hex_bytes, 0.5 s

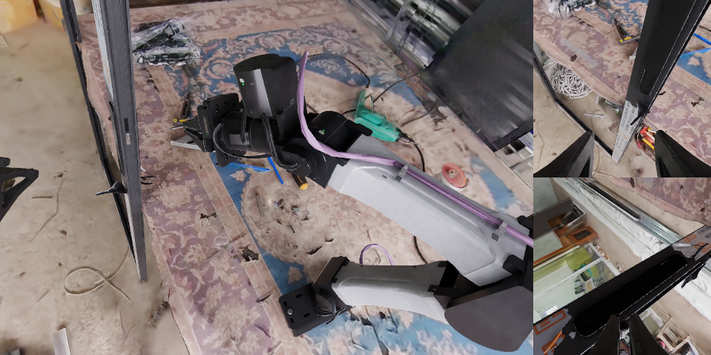R -55 378 314, -75 53 40, 27 79 -55, 6. L -273 378 197, 29 57 77, 94 -2 -34, 38. Camera 675, 17 84 51, 98 -20 0

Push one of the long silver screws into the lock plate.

7707F48407FE7F47FCFFF800800800800800800935
